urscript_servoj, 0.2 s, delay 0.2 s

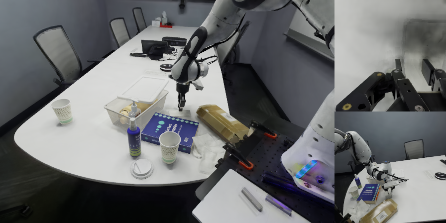R joints -13 57 0 -98 0 156 -62, 615 -136 28, 0 1 -100, -75 67 0, 35. Camera 70 553 601, 56 -60 -57, -70 -71 5
servoj([-0.2297, 1.0012, -0.0021, -1.7132, -0.0078, 2.7301, -1.0836])
rq_move(153)

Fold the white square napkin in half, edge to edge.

servoj([-0.2308, 0.9885, -0.0021, -1.7242, -0.0079, 2.7284, -1.0846])
rq_move(151)
